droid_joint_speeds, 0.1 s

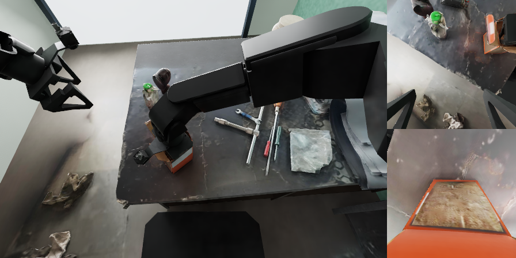R joints -71 -1 111 -82 -57 36 63, 424 89 66, -1 0 -100, 78 62 -1, 25. L joints 90 -73 -104 107 81 -20 -51, 500 299 244, 24 -34 -91, -82 -57 0, 91. Torso joints 63. Base. Camera 217 27 548, 50 1 -86, 0 -100 -2

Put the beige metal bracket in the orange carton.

[0.00, 0.00, 0.00, 0.01, 0.02, 0.02, -0.03, 0.60, 0.00, 0.00, 0.00, 0.00, 0.00, 0.00, 0.00, 0.08, 0.000, 0.000, 0.000, 0.00]
